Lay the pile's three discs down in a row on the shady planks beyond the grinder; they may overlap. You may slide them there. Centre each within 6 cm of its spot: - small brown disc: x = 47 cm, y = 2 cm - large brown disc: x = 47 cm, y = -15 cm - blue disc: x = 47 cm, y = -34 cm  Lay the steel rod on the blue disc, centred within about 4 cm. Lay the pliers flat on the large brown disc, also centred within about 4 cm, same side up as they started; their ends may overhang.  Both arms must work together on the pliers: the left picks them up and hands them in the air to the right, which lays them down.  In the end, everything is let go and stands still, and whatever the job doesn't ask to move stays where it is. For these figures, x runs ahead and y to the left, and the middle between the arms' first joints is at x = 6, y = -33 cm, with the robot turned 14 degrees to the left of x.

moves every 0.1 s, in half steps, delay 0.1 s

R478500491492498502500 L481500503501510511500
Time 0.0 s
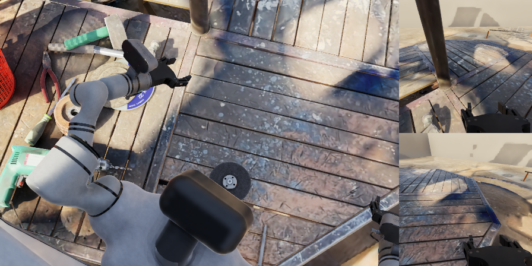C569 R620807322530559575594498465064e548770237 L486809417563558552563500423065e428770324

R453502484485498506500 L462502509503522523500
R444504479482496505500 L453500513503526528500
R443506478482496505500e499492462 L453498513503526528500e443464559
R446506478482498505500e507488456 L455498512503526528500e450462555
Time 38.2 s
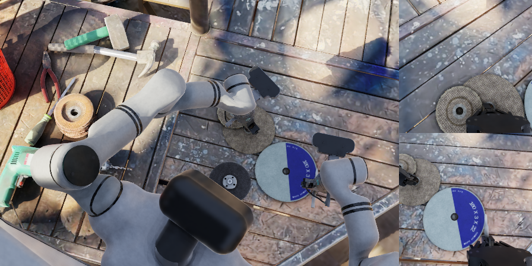C569 R578829338503599515598500481009e582745274 L534840387516598514563500423000e478734361

R437510548498498501491 L474500529
R460506532e467508535 L483500520
R461516529e464510530 L484500517
R456530532 L479500524
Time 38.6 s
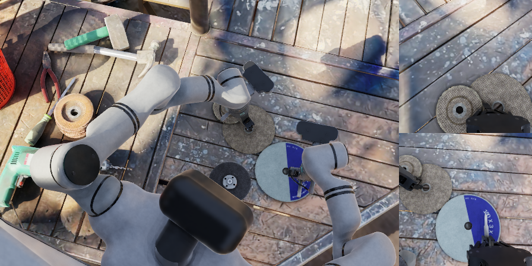C569 R569831346503599514598500481009e575746283 L531840391516598513563500423000e475734363

R442532544 L474500532
R461530529 L469500536502498499500
R479530511 L466500543
R494518501 L458478531504494498500
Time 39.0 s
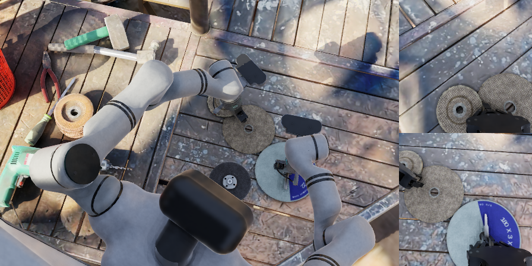C569 R562837352502599514598500481009e568747289 L526840397517598514563500422000e470733366

R496506500 L455452517504484498500
L449442520506486499500
L465464520507492501500
R497500499500500500514e506490503 L458478515507492501500
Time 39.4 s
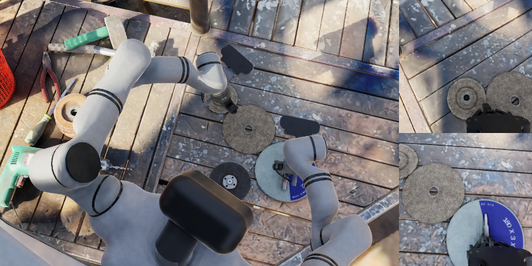C569 R561839352503599514598500481009e567747290 L518832400517597518570500429000e459726373

R497498499500500500511e509488504 L442478510506484499500e441484517
R502494504500500500508 L427474520509480500500e430484518
R501496502 L448484518505486502500
R499476498 L449488515504490500500
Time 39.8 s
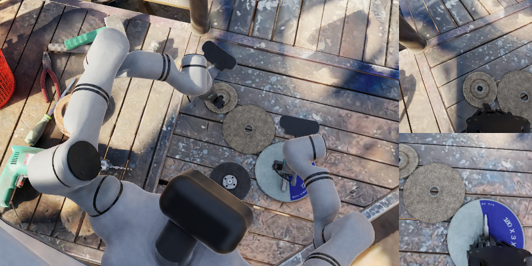C569 R561838352502599514598500481019e568745290 L508828402516596524578503437000e449722377

R500454496 L438486512505482497500
R503444496 L422486515509480500500
R505464497 L448490513507488501500
R503464496500500500521 L447494511505488502540
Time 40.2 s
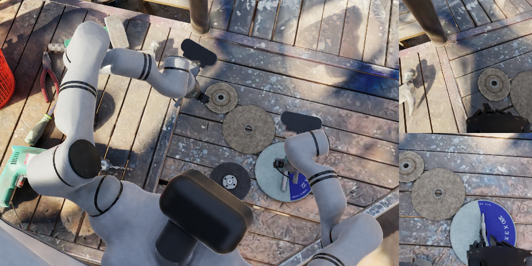C569 R561830351502599514598500481019e571743289 L496825404514595529584504447000e439719378

R500452491500500500521 L437492513506482499540
R500444491500500500513 L422492515507480501540e439502491
R502464495 L446494512505488502535e458504493
R502486499 L446498508504486500522
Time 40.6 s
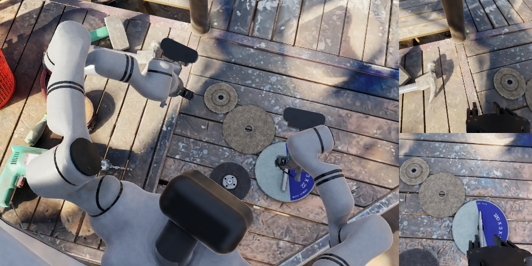C569 R560821350502599513598500481039e574740289 L485823406511593535590505457047e430718377

L438496510505482497510
L421496514507480501500
L447496511504486500500
L448496509504486500500
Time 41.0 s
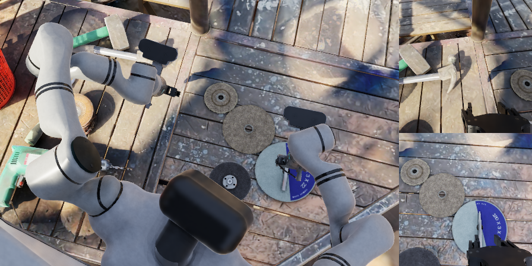C569 R561820350502599513598500481039e575740289 L472822408507592539595506468063e422718375

L438496512508482498500
L423498513509480500500
L448498509504488500500
L448498509504488500500e465506480
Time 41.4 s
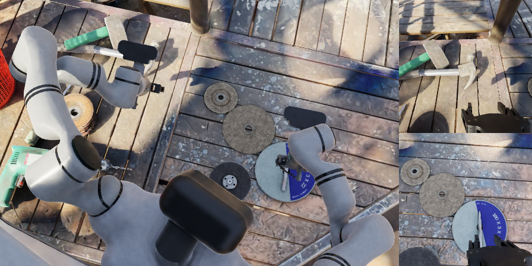C569 R560820350502599513598500481039e575740289 L461822410504590544598506480063e414717372

L439498509505482497500e458508475
L419502508506478499500
L447500507504486500500
L449500506504486500500
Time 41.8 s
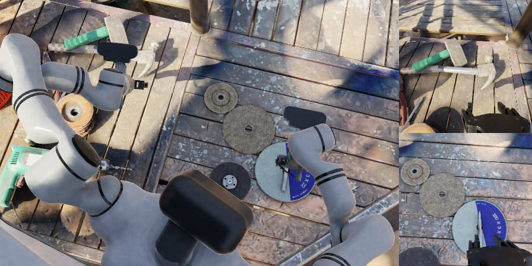C569 R560820350502599513598500481039e575740289 L449821412499588548600505492063e407718367

L440500511506482499500
L422502511507480501500
L450500508504486500500
L447502507504486500500
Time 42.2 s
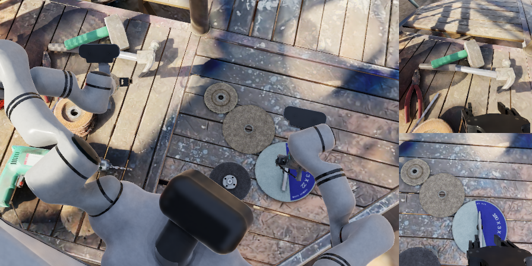C569 R560820350502599513598500481039e575740289 L437821414494586551600504504063e401717363

L438500512505482497500e468506469
L422502511506480499500e466506466
L445504503504486500500
L456504502503488501500
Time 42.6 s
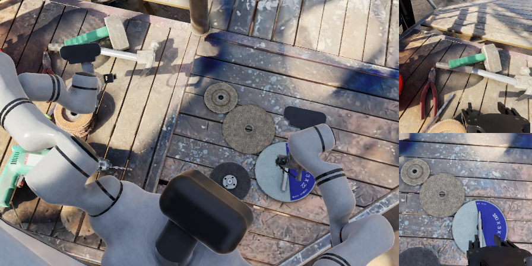C569 R560820350502599513598500481039e575740289 L425821416489584553599502516063e396718358

L462500509504488498500
L461500507504490500500
L469500505504492500500
L475502504502494499500
